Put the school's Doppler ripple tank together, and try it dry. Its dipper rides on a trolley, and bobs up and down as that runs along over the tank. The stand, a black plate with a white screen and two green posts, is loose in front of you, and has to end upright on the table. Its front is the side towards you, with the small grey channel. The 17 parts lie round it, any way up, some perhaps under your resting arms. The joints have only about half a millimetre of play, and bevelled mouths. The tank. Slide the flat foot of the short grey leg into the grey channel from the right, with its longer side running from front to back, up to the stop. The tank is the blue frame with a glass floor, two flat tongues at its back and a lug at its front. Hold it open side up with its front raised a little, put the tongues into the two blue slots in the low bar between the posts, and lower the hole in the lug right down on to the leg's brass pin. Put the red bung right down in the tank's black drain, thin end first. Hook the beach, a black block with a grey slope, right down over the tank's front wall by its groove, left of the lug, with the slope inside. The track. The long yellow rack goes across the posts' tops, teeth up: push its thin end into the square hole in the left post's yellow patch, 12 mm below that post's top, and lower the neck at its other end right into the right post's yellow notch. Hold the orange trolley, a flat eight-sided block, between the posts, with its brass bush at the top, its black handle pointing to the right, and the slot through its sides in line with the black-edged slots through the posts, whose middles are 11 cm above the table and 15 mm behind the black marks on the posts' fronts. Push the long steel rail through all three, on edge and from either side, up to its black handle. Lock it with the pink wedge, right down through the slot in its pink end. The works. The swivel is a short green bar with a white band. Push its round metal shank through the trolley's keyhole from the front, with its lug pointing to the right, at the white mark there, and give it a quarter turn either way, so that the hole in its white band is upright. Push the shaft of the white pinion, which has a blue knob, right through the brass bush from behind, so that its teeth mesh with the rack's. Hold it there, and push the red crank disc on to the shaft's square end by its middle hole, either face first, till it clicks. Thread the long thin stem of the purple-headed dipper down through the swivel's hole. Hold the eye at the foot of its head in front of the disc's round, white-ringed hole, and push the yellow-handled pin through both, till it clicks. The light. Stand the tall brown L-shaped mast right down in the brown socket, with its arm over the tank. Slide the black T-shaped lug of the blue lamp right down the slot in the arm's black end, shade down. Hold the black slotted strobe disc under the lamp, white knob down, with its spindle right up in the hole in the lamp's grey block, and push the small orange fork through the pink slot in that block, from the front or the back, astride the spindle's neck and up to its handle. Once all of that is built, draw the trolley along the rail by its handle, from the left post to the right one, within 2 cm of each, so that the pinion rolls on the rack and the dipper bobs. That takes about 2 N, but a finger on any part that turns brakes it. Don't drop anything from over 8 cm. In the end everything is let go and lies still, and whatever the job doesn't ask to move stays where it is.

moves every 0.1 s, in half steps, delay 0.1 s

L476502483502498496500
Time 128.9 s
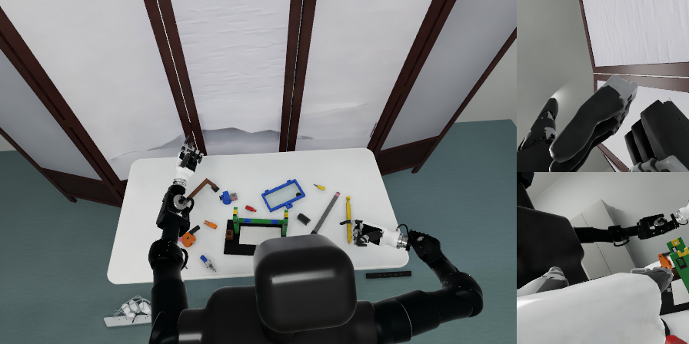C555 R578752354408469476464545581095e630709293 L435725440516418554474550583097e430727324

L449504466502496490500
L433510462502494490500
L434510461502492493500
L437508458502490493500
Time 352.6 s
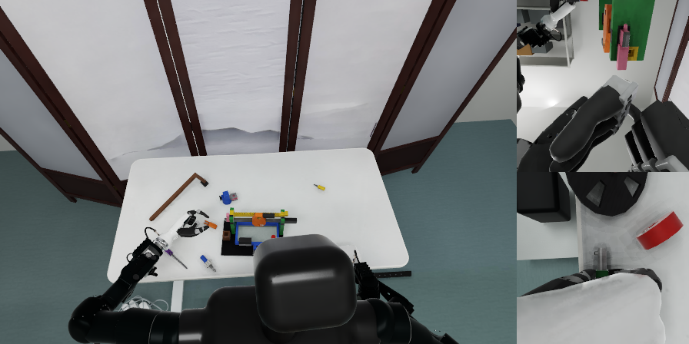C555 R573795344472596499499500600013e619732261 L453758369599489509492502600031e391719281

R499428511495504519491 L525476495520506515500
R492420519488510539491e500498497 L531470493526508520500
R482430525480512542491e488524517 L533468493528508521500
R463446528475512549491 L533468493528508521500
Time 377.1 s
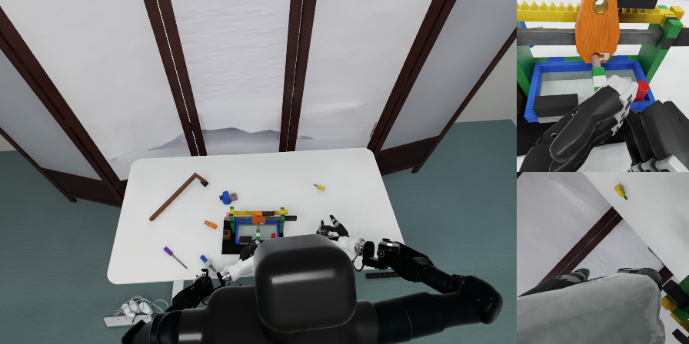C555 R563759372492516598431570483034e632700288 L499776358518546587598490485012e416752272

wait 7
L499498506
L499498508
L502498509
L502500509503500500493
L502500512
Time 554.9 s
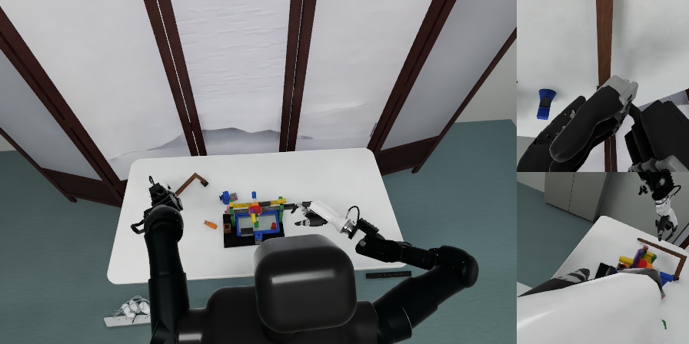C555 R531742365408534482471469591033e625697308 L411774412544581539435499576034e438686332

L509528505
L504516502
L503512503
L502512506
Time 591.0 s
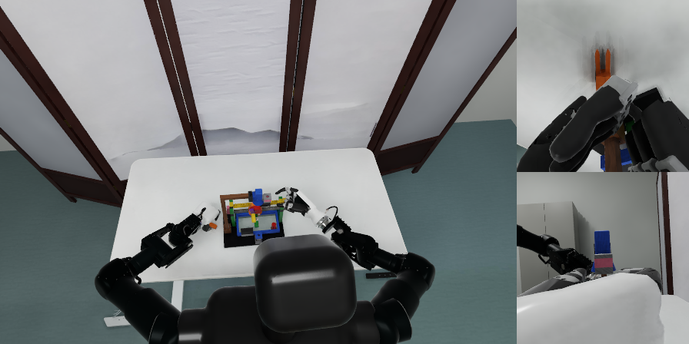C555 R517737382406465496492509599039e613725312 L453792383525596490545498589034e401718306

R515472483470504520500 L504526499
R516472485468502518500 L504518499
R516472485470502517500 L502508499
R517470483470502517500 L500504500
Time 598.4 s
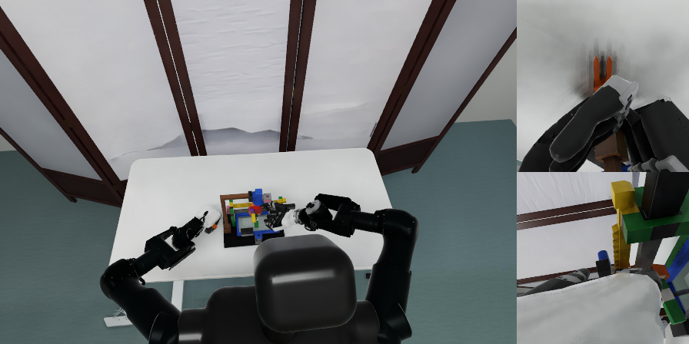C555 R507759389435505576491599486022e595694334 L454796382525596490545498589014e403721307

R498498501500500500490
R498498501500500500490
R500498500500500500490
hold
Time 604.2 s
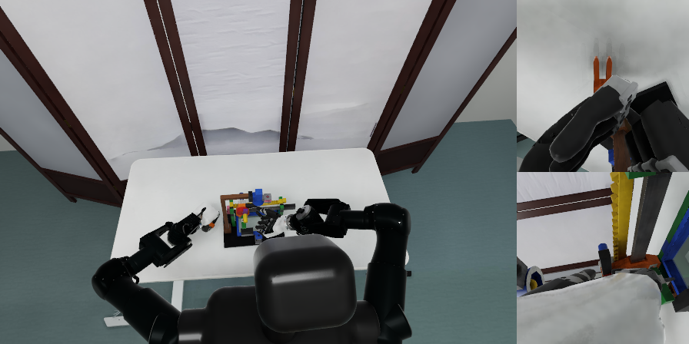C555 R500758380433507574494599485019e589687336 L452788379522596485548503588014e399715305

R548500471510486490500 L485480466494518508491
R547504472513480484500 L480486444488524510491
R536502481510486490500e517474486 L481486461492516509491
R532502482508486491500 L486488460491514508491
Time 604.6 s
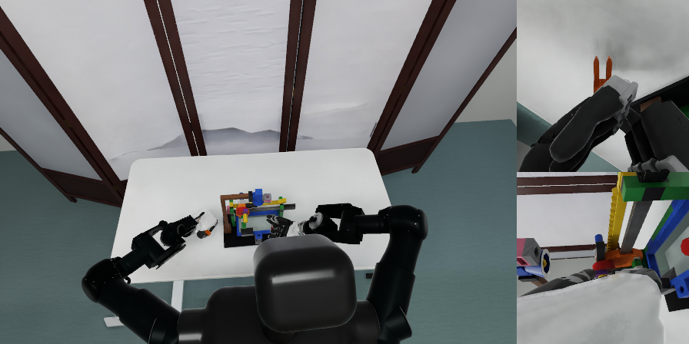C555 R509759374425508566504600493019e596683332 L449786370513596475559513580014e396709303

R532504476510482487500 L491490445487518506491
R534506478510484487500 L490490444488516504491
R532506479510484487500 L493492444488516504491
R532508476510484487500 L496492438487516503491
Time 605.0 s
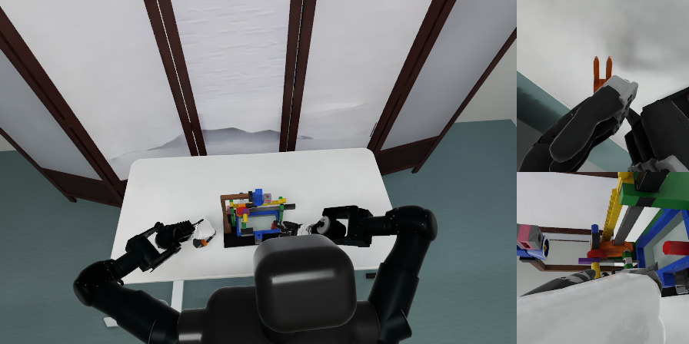C555 R515760369418510557513599501019e599679330 L447786357505593464567524570014e394705300

R532510476508484488500 L499492436487516503491
R521506485504490492500 L498492463491510502491
R521504488504490492500 L505492465492510499491
R526508481508484488500 L511492447489516499491
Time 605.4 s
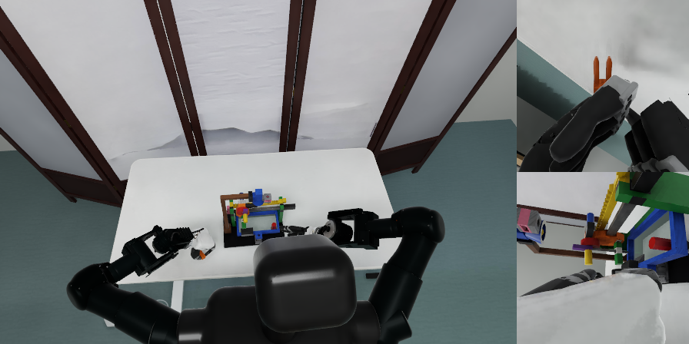C555 R520762365414514548521598508019e601677327 L447786346500589455573531561014e393702297

R529510479510484487500 L512494436487518500491
R518506488504490492500 L508494465494510499491
R520506489504490492500 L515492465493512498491
R527510486510484487500 L524492447489520496491
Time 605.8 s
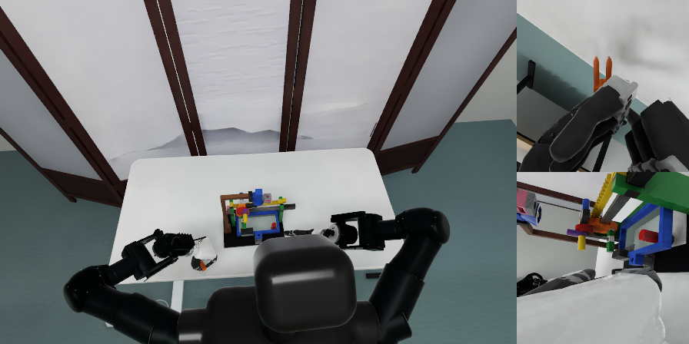C555 R525764361410519540527595515019e602675326 L449785334495585447579536550014e392701296

R527510483510482487500 L525494446489522496491
R532510482510480484500 L536496455492526496491
R536512481512476483500 L550498460495532494491
R535510482513472481500 L566502483501536492491
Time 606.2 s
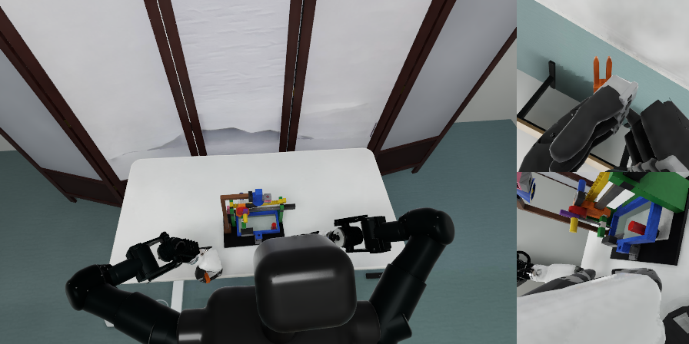C555 R531767357408527528534590527019e603672324 L455785323487580442587538533014e393702298

R533508486515472483500 L575506503506536488491
R518502493508486491500 L552502510505522491491
R513502497505490493500 L546502519506516492491e525502537
R519506495510484490500 L558504530511518491491e532504546
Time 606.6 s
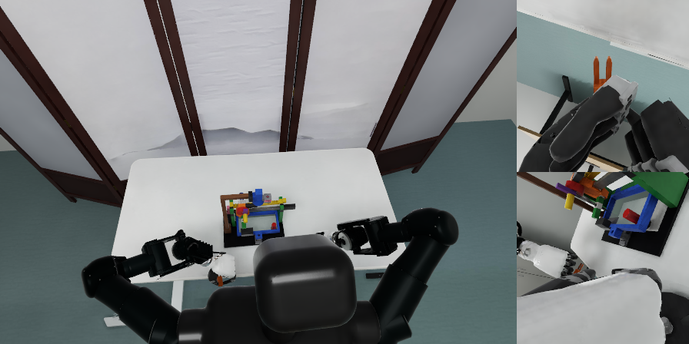C555 R537769355407534516538584539019e603669323 L466787322481582446593532516014e398706306

R521506494511482488500 L570502538514520489491
R516504495510482490500 L570502536513516487491
R516502497510480490500 L572500534511514486491
R516504497508480488500 L573498536513514484491
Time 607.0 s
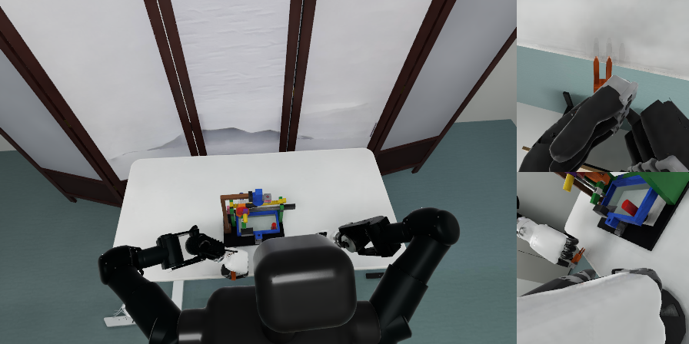C555 R540770354409541506538577551019e603668322 L478789328481587454597525507014e405708314

R508502501505490493500 L547496523508508491491e528496528
R508502501506488495500 L549494522508506491491e530492527
R513502500508482491500 L562490535513508487491
R513502503510482490500 L573492533510510484491
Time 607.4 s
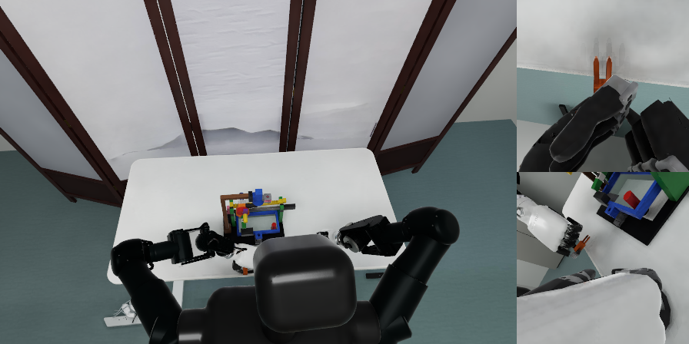C555 R543771353411546498536572559019e602666322 L489789333485591461598517502014e411710319

R507500502508488494500 L549492522507506489491
R506500501506488495500 L549492519507504489491
R510502500506482492500 L562490529510504487491
R511502501508480491500 L572488529510506484491e541502526
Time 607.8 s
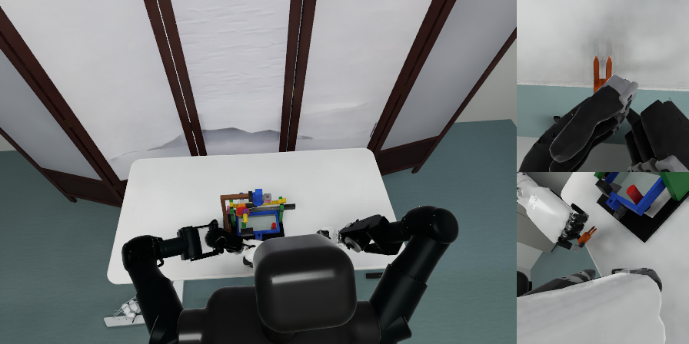C555 R545771353415551491533567566019e600665322 L499789338491594466600510499014e417712323

R508500504506488495500 L550490516506504488491e530494517
R505500503508486494500 L548492520507504489491
R510502502510478490500 L563496526509502485491
R507502502508480491500 L559496522507502487491
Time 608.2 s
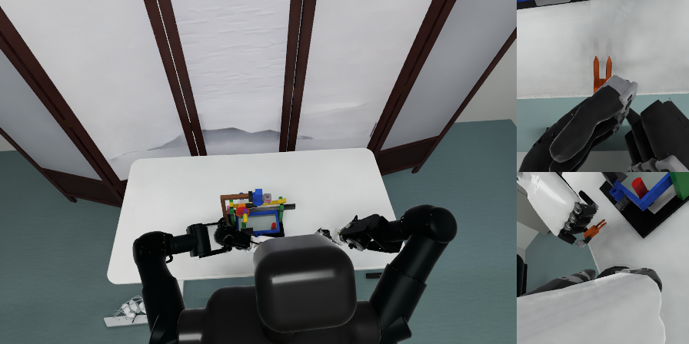C555 R547771354419557483528562574019e599664322 L510788343498596471600501497014e423714326

R507500505509476492500 L540518511504502492491
R508502504511472491500 L525534508503502495491
R505500503508482494500 L514526501
R504500502506480492500 L508504501e511492507
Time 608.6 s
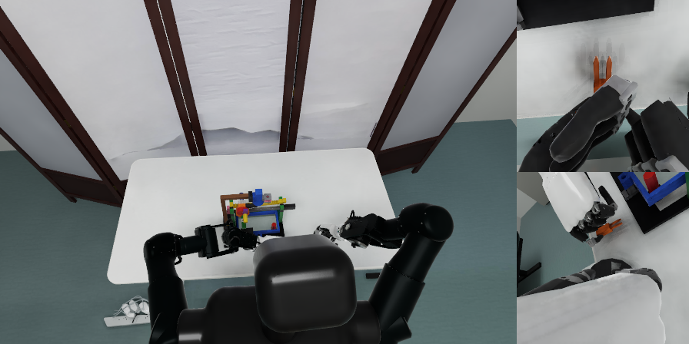C555 R548772354427563473517555582019e596662323 L516793345502596473600497496014e428718327

R505502503510472490500 L507496502e506484508
R504502505512468490500 L506490508
R503502500510466490500 L507492505
R503502500510466490500 L505492503
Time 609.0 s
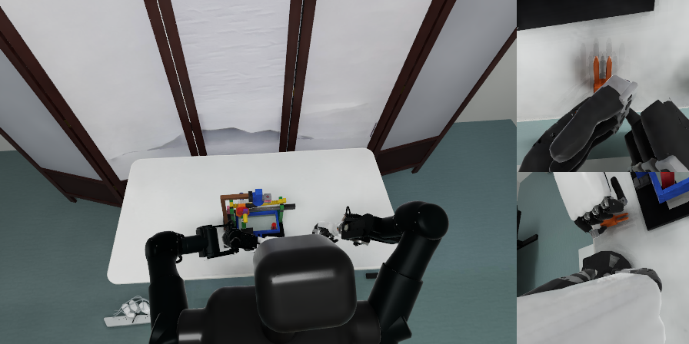C555 R549772354438569464503548587019e593661324 L517794345502596473600497496014e429717328

R501502502510466490500e493498504 L505494503
R502502499507466489500e494500502 L504494502
R503504500506466492500 L504496502
R503506497506466492500
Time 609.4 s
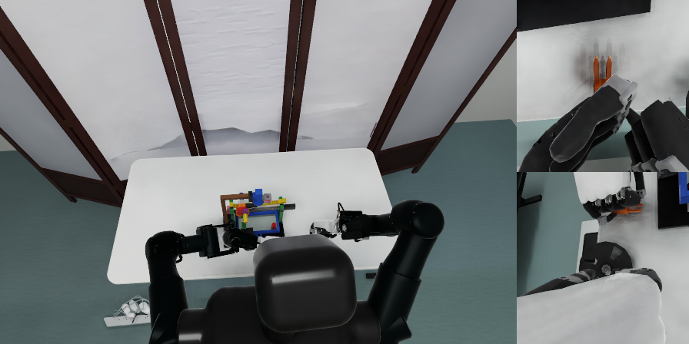C555 R549773354454576454483543589019e591661324 L517793345503596473600496496014e430717328

R502508496505466491500
R499514493504472492500 Le504488505
R498518491503480495500 Le504488505
R500518490502488496500
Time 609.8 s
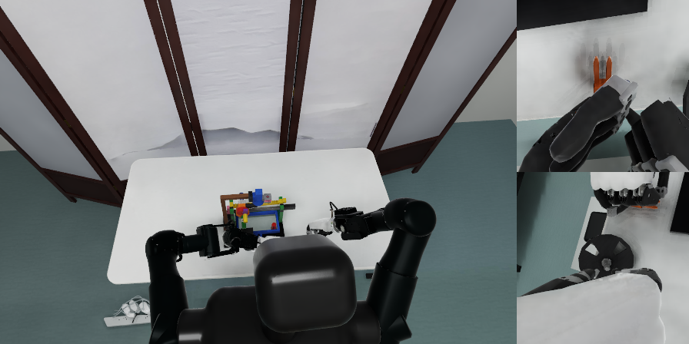C555 R549775353469580449466541585019e587661326 L518793345503596473600496496014e430716329

R499516493500494497500
R501514494
R501514494
R499514493
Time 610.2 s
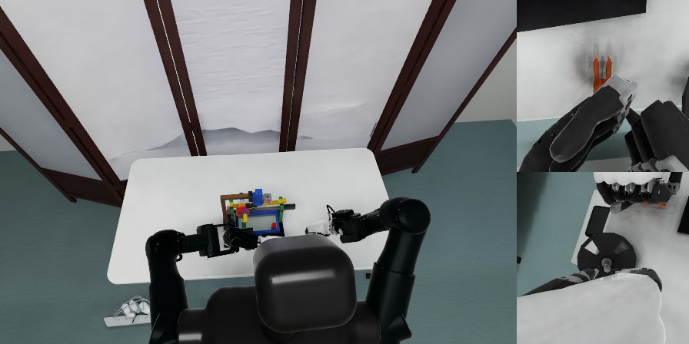C555 R549777352473581448463541583019e586663328 L517793345503596473600496496014e430716329

R499514493499498498500
R498510494
R499504498
hold
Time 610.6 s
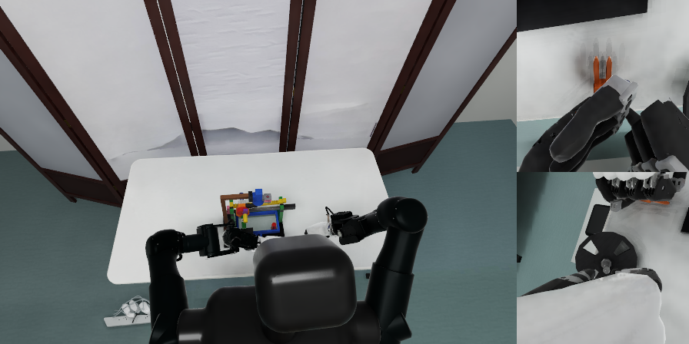C555 R548779351473581448462541583019e585665329 L517793345503596473600496496014e430715329

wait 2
R498514491 L500504500
R496526488 L498510501
R495528484 L499512498
R497522487 L499510498
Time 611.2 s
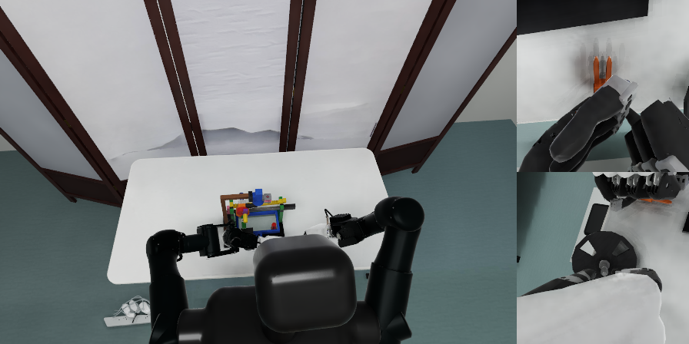C555 R548782350473581448463541583019e584666330 L517794345503596474600496496014e430716329

R497518490 L499506498
R495516491 L499504498
R496514493 L500506497
R498510494 L499506498
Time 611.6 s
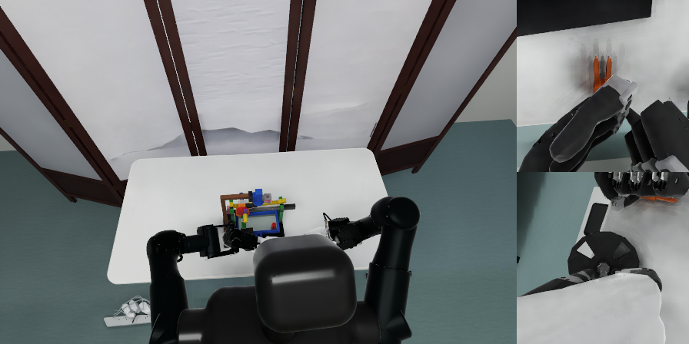C555 R547786349473581448463542583019e584669332 L517795345503596474600496496014e431716329

R498510494 L499504498
R498512494 L500504500
R498510494 L499504498
R499504496 L499504498
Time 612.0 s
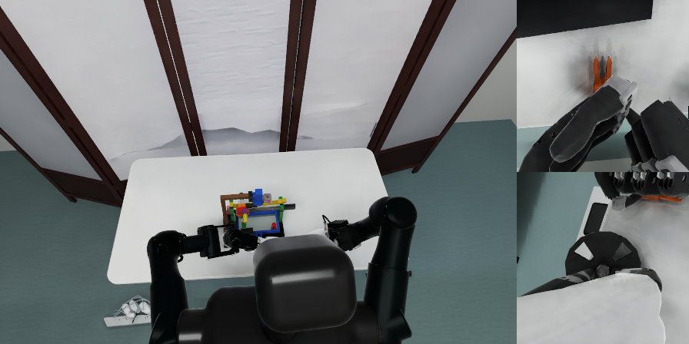C555 R547788348474581447463542583019e583671333 L517796345503596474600496496014e431717329

hold
hold
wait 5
R500500500500500500477 L502498499499500498518
R500500500501500502477 L502498499499500498518
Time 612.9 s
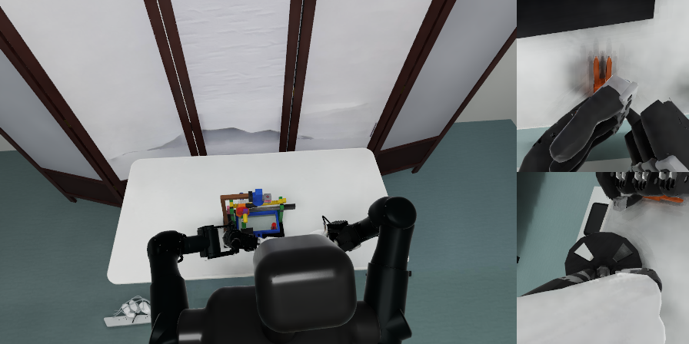C555 R547788347474581447463542583014e583671333 L517796345503596473600496496014e431717329

L500498500500500500511
L498498501500500500505
hold
hold
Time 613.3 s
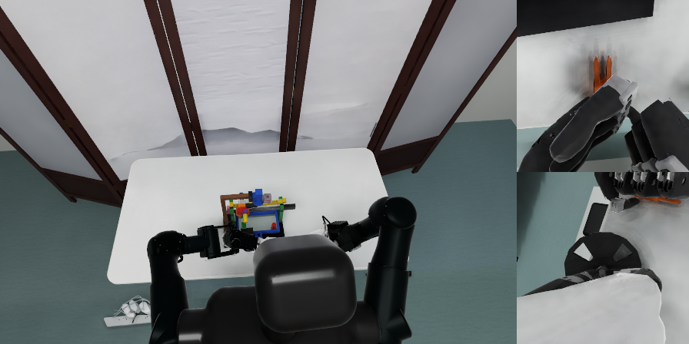C555 R547788347473581448462541583008e583671332 L517796345503596473600495496021e431717329

R501488502 L499474508
R501476504 L499450514
R502462512 L496446508493496498500
R503456513 L495452497485492497500
R499450514510494502496 L491466474469484494500
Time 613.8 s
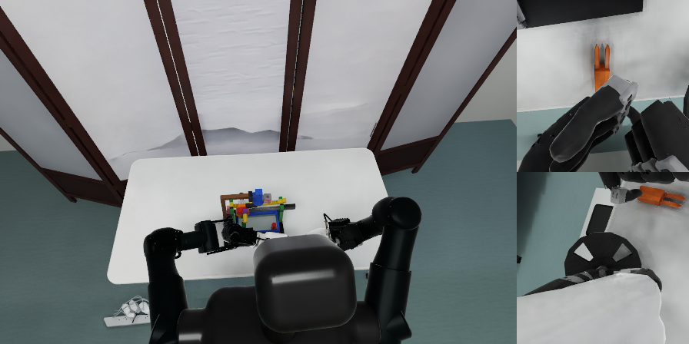C555 R547783348473580447462542583008e584667330 L517788346505595469600494498021e429713329

R493448513515490503496 L491478451454476491500
R486444511518488503496 L487488446446470490500
R480442511518486503496 L490488449443468490500
R475444510518486503496 L490486459444468491500
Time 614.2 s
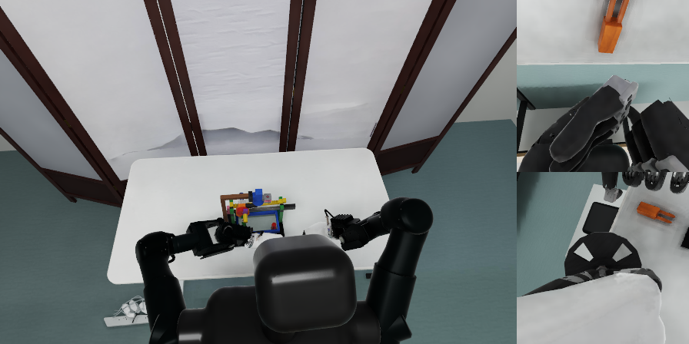C555 R546773349476585453455534583008e585659325 L516782337519578441598491519021e423715326

R470446511521486504496 L492484465446468490500
R465446511521484504496e506472472 L494482477447466492500
R458446511521482504496e504474473 L492482481445464493500
R458452511519486505496 L491480489447464492500
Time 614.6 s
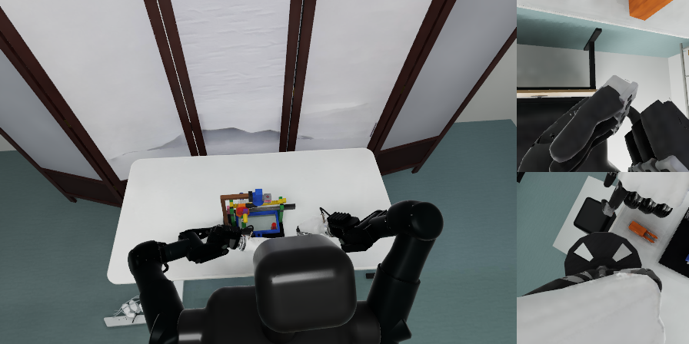C555 R539763350479590462445521581008e585653320 L515778330541547422589497545021e417720321

R455456511519486505496 L491482492445466493500
R454460509520484502496 L492482499445466493500
R452464508520484502496 L493482504447466492500
R455468508518484503496 L491484508445466493500
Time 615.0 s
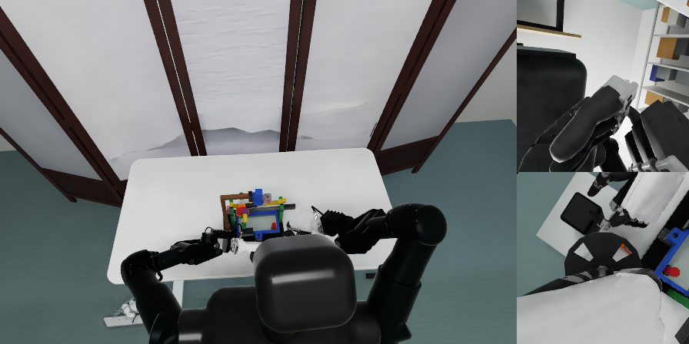C555 R530754352479594472437509577008e583649316 L514773330564512424575515565021e412724315

R457474507517486502497 L489486509445466493500
R457486507515488503497 L489488512447468492500
R458498506514486501497e483510517 L490488513446468490500
R467512504511490501497 L490490516443470490500
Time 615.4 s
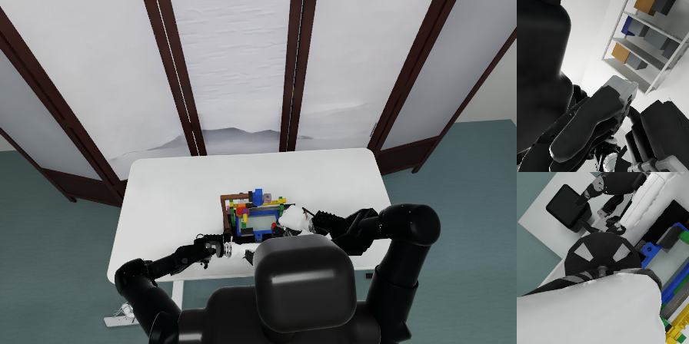C555 R521750354480596482429499571008e579648316 L513769333580479444559539570021e409727309

R474516506508494501497 L489492514444472489500
R484512500504494499497 L488494517443472487500
R494504499e513512510 L490494516442472486500
Re525512508 L491494515443476484500
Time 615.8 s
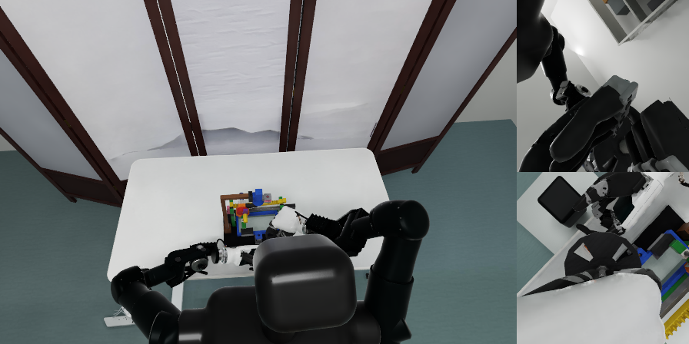C555 R517752355481597486426495567008e577650319 L511766336585453477550562560021e406730305

L490494513445478483500
L492496512444478481500
L496498511442478480500
L498498510443480477500
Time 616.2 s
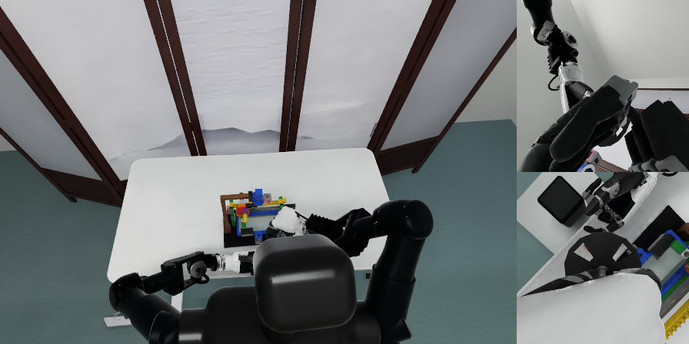C555 R517752355480597486426495567007e579652320 L509765340579440515551577539021e405733300

Re517508505 L501496507444482476500
Re519510505 L502496506444484473500
L504494505445486470500
L506494501446486469500
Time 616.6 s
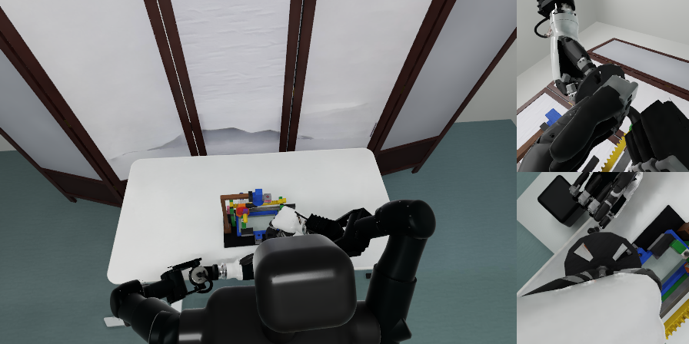C555 R517752355480597486426495567007e581653321 L509764343563441551562577513021e406736296

L508494501446486469500
L510496500445488467500
L510496500448488465500
L512496498448488462500
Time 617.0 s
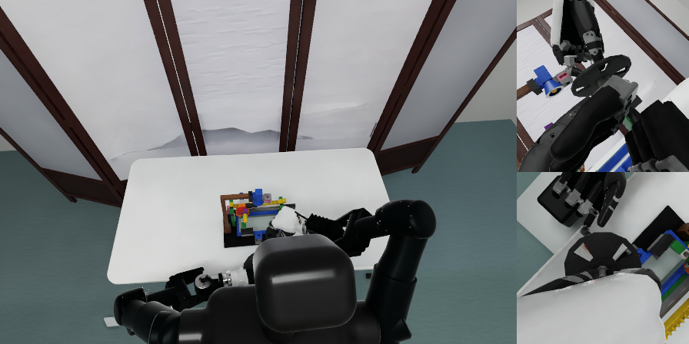C555 R517752355480597486426495567007e582653321 L510762344543454578579561492021e408741292

Re514508504 L513496497448490462500
Re514508504 L512498496456492469500
L510498497466492474500
L509498498475494482500
